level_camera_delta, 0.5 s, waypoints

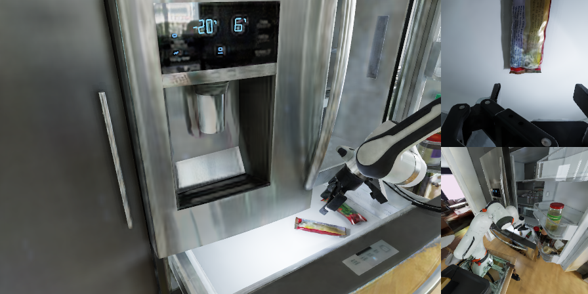R 320 588 773, -47 86 17, -34 0 -94, 87. Camera 501, -1 43 90, 100 3 0

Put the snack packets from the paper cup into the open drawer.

R522329499528522558501
